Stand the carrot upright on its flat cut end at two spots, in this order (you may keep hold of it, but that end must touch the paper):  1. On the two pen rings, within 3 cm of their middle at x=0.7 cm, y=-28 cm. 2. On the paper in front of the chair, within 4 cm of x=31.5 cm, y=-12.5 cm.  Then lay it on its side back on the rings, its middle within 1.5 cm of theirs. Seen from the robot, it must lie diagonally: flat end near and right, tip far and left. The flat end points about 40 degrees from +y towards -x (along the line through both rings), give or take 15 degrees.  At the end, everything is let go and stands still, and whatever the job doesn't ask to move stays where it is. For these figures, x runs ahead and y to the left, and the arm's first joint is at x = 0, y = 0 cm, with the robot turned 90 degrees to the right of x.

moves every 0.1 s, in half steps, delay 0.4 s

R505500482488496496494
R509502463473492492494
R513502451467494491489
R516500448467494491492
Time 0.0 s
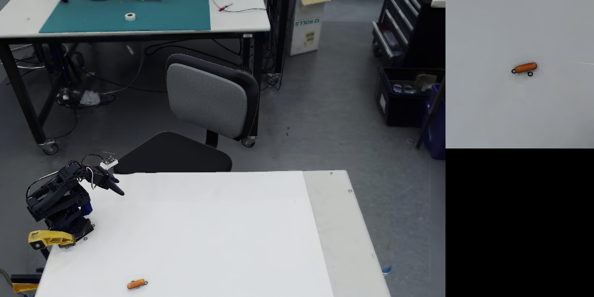C542 R424719456548578540430506571116

R515500447467494494489
R514502445464494497492
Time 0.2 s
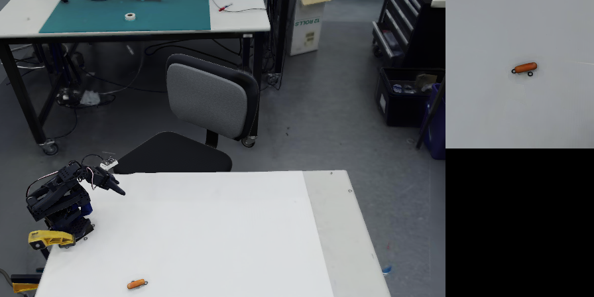C542 R424720454548580536428512568113

R514504445465494505488
R512504443465494509491
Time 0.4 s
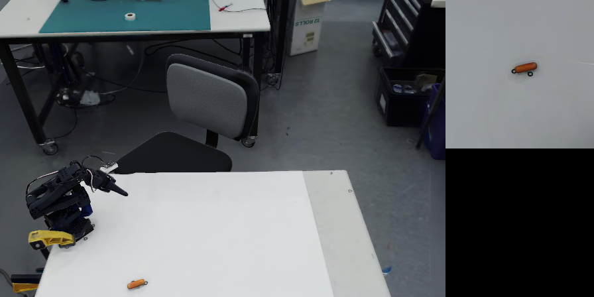C542 R426720447551582525426526562105

R513504441466494511487
R511506437468492514491
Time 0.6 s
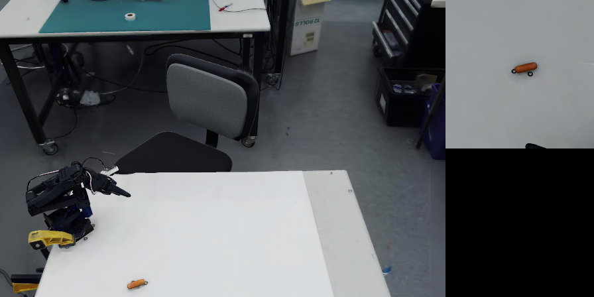C542 R428719442553583516425537555098

R511508434470492520486
R512508432474490522490
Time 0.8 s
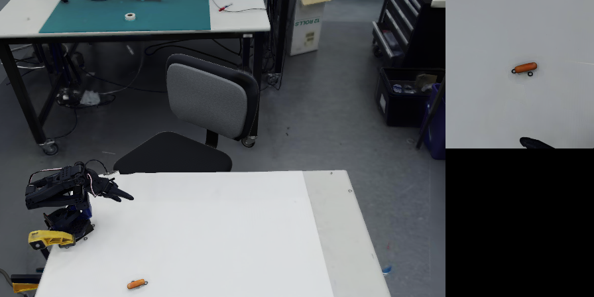C542 R429720436550587506422541547091

R512510429476486526484
R512512429482484527488
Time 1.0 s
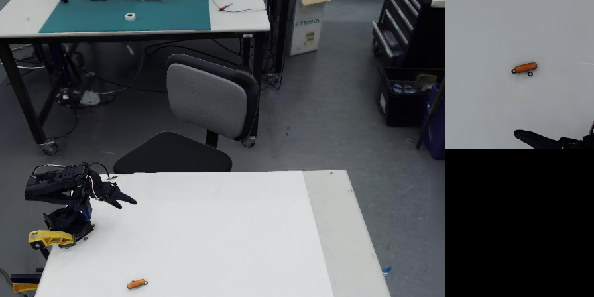C542 R430720431548588499420544541085

R506510455493494519493
R506508455495492518488
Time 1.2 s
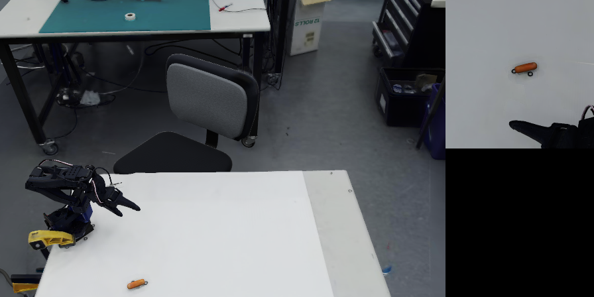C542 R432720424542590491416543532077

R510510440491480523489
R508510454498488518493
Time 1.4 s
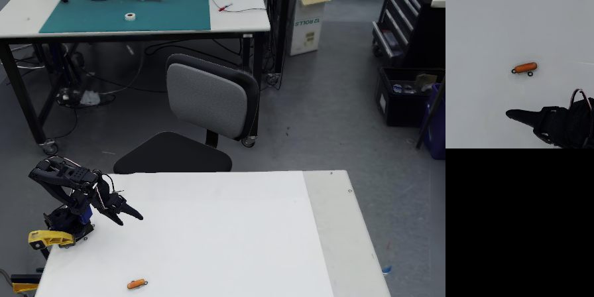C542 R434720417536592485410538522068

R506512452501488519487
R512512439500478522489
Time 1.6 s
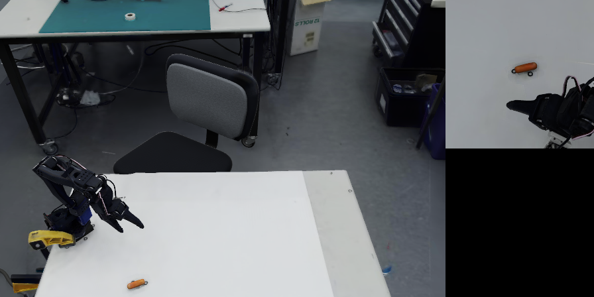C542 R435721412530594483407533518062

R507512449502486518493
R506512455503486515494
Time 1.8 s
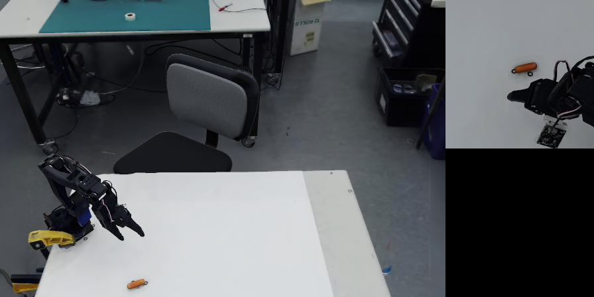C542 R437721407525595482405528511054

R508510454504482517495
R505512458506486516500
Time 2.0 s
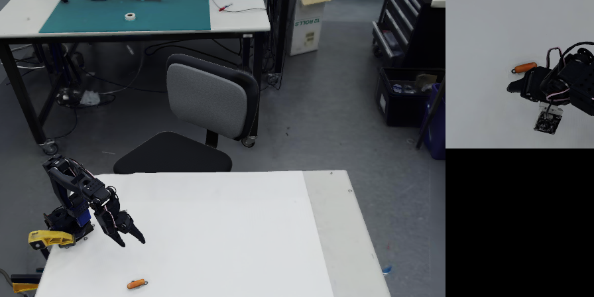C542 R439722399520596482402520501044

R500510476504492509500
R499508481503494508500
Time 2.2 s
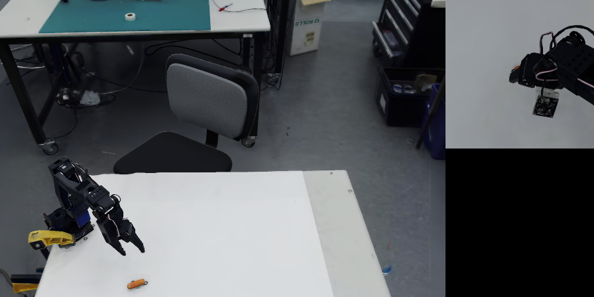C542 R440722394516597483401516496042

R502506477504490509500
R502506477504492507500
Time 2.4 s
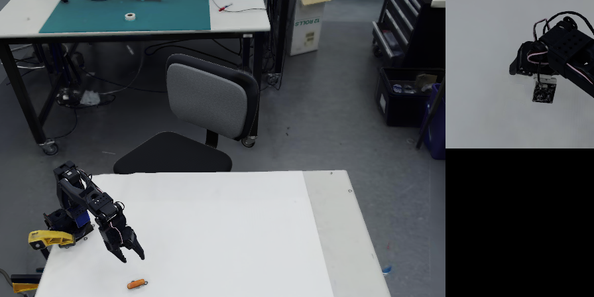C542 R441723390512598485401511491039

R499508484504494507500
R496506491503494505500
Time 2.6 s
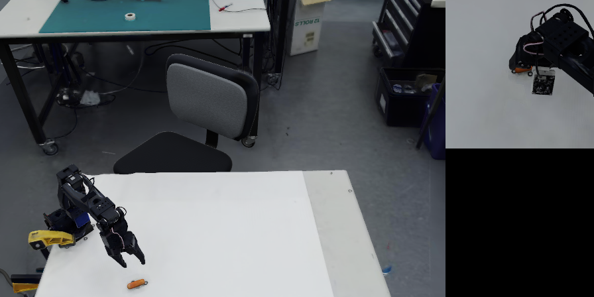C542 R442723388511598486401510490039

R498506489503496505500
R499506488504496507500
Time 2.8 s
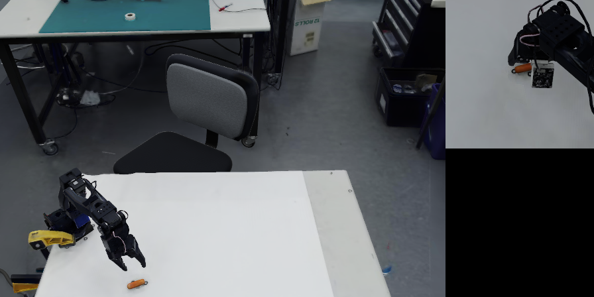C542 R442723385509599487401508486039

R498506487504494507500
R497506488503494505500
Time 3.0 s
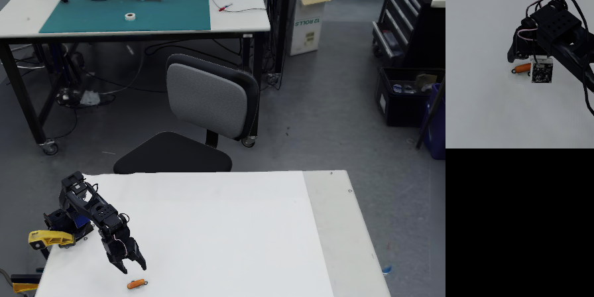C542 R443723384509599487401507484039

R497506492500464507500
R496506498499432510500
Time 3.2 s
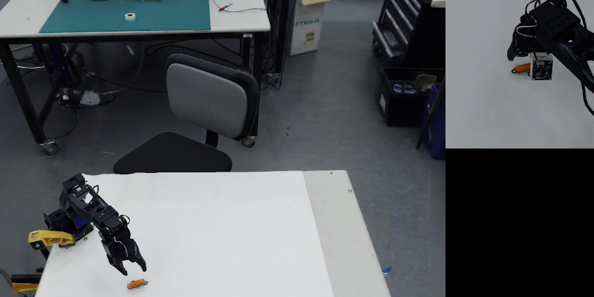C542 R443723383508599488402506483039

R496504501498414511500
R496504501498404511500
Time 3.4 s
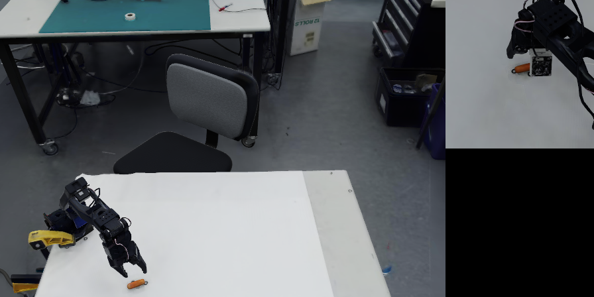C542 R443723382507599488402505481039

R494506499499402513500
R494506499499400513500
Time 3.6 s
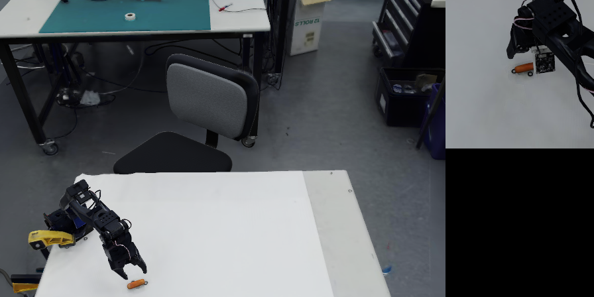C542 R443724381507599489407502462039

R496506501498400511500
R496506501498400511500
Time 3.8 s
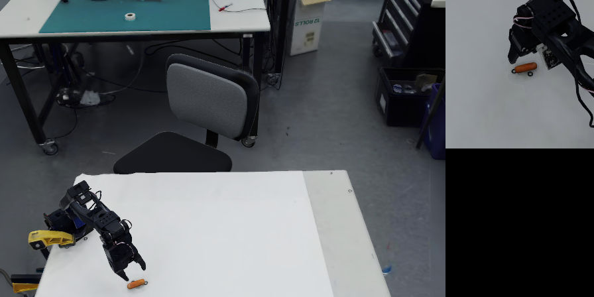C542 R443723381507599488426497433039

R496504501499422510500
R497504502500444507500
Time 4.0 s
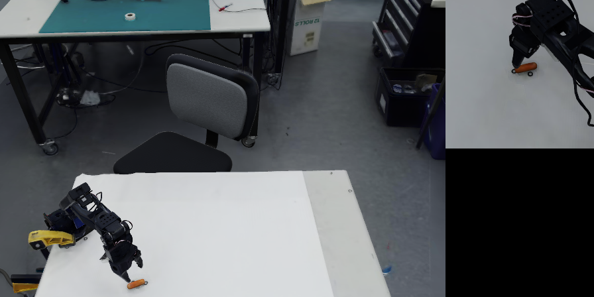C542 R443724381506599489467492406039

R498506504501470504500
R499504503501492502500
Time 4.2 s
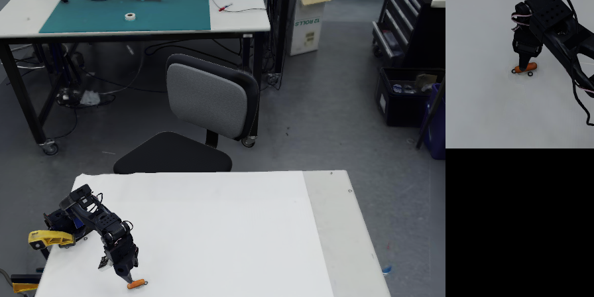C542 R443724381506599489495489401039

R498504504
R498504504
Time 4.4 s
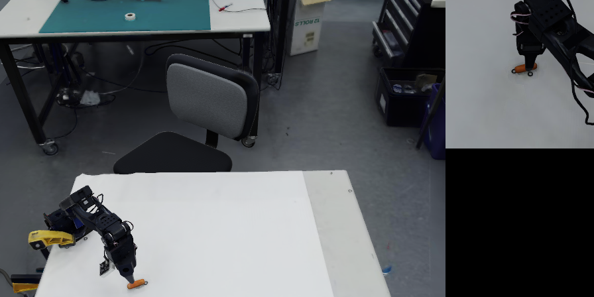C542 R443724381506599489526488404039

R498504504
hold
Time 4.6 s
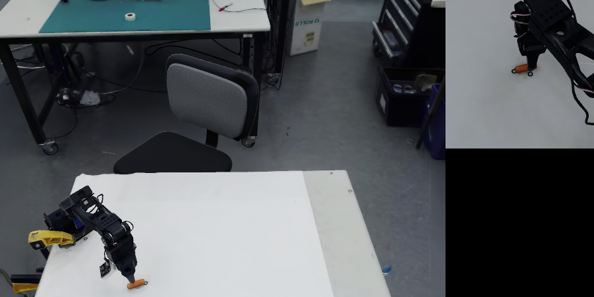C542 R443724381506599489528488405039

hold
hold
